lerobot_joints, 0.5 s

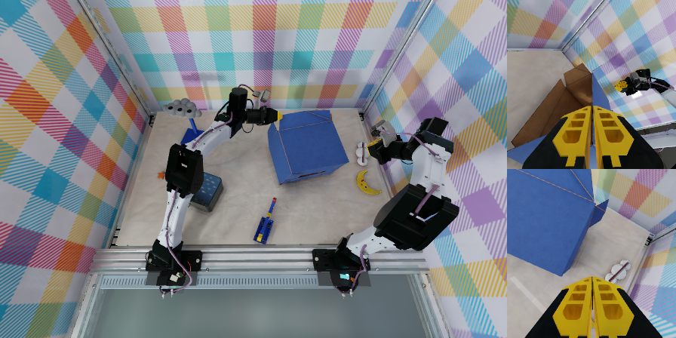R joints -34 90 80 -54 -41 -64, 357 -420 208, 63 36 -68, 58 -80 12, 0. L joints -26 136 118 0 54 -37, 497 -95 225, 13 -97 -18, -60 -22 77, 3. Camera -109 0 850, 51 1 -86, 0 -100 -2
{"right_j1.pos": -33.5, "right_j2.pos": 90.5, "right_j3.pos": 79.7, "right_j4.pos": -54.2, "right_j5.pos": -41.0, "right_j6.pos": -64.0, "right_grip.pos": 0, "left_j1.pos": -25.9, "left_j2.pos": 136.2, "left_j3.pos": 118.4, "left_j4.pos": -0.3, "left_j5.pos": 54.4, "left_j6.pos": -36.7, "left_grip.pos": 3}

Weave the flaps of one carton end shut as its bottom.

{"right_j1.pos": -35.6, "right_j2.pos": 90.1, "right_j3.pos": 84.8, "right_j4.pos": -59.9, "right_j5.pos": -41.6, "right_j6.pos": -72.3, "right_grip.pos": 0, "left_j1.pos": -31.1, "left_j2.pos": 126.3, "left_j3.pos": 114.1, "left_j4.pos": -1.6, "left_j5.pos": 46.1, "left_j6.pos": -20.9, "left_grip.pos": 0}
